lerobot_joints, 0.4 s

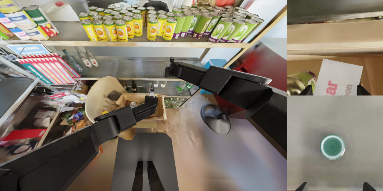R joints -56 24 80 -63 -75 -37 43, 707 -191 -262, 44 -2 -90, 3 -100 3, 50. L joints 26 1 -69 63 43 52 -35, 536 -40 -388, 52 -5 -85, -10 -100 -1, 40. Torso joints 66. Base. Camera 217 25 244, 49 0 -87, 1 -100 1
{"right_j1.pos": -56.3, "right_j2.pos": 24.2, "right_j3.pos": 79.6, "right_j4.pos": -62.9, "right_j5.pos": -75.3, "right_j6.pos": -37.0, "right_j7.pos": 43.3, "right_grip.pos": 50, "left_j1.pos": 25.8, "left_j2.pos": 1.3, "left_j3.pos": -68.6, "left_j4.pos": 63.2, "left_j5.pos": 42.9, "left_j6.pos": 52.3, "left_j7.pos": -35.0, "left_grip.pos": 40, "t1.pos": 66.5, "forward.pos": 0.0, "left.pos": 0.0, "turn_left.pos": 0.0}

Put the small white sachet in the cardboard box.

{"right_j1.pos": -56.8, "right_j2.pos": 23.4, "right_j3.pos": 79.6, "right_j4.pos": -60.8, "right_j5.pos": -75.4, "right_j6.pos": -35.6, "right_j7.pos": 43.3, "right_grip.pos": 50, "left_j1.pos": 24.8, "left_j2.pos": 2.9, "left_j3.pos": -67.2, "left_j4.pos": 57.3, "left_j5.pos": 44.1, "left_j6.pos": 49.1, "left_j7.pos": -30.8, "left_grip.pos": 36, "t1.pos": 66.5, "forward.pos": 0.0, "left.pos": 0.0, "turn_left.pos": 0.0}
